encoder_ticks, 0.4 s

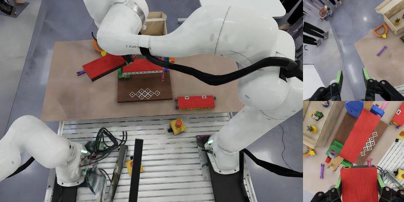R joints 30 3 30 -95 -9 97 120, 320 70 319, 10 -9 -99, -83 -56 -3, 73. L joints -40 -58 6 -121 41 95 2, 342 411 574, 66 22 -72, -26 -83 -49, 47. Camera -193 -21 939, 43 -2 -90, -7 -100 -1
2393,2079,2387,971,1944,3146,3416,73,1593,1386,2115,673,2517,3129,2070,47

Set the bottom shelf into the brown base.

2392,2072,2386,966,1946,3144,3412,33,1593,1386,2115,673,2517,3129,2070,47
